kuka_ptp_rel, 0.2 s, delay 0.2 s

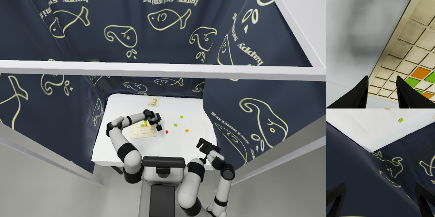R joints -161 162 -125 -141 -47 -69 -69, 195 -261 319, 75 -2 -66, 33 88 35, 89. L joints -64 32 -84 -83 -32 -7 -57, 467 93 54, 14 5 -99, -48 88 -2, 36. Camera -189 -9 1337, 53 2 -85, 3 -100 -1

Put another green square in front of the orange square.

R: GRIP(89.2)
L: PTP_REL {A1 1.25, A2 -3.44, A3 1.32, A4 0.45, A5 2.15, A6 6.06, A7 -2.60}
L: GRIP(37.2)
